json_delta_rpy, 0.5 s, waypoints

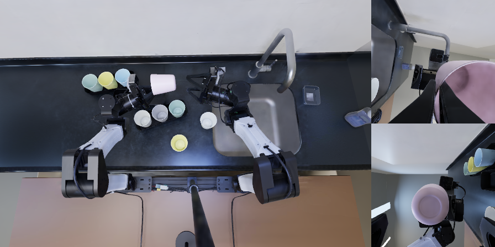R 379 -25 268, 33 94 0, -2 0 -100, 94. L 379 101 239, 47 -88 4, 12 11 99, 6. Camera 89 -20 875, 23 1 -97, 0 -100 -2

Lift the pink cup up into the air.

{"right": {"position": {"x": 6.3, "y": 50.0, "z": 5.8}, "rotation": {"roll": -0.6, "pitch": 0.1, "yaw": 4.0}}, "left": {"position": {"x": -1.4, "y": -2.8, "z": -4.6}, "rotation": {"roll": -0.4, "pitch": -0.2, "yaw": -0.2}, "grip": 0.00}}
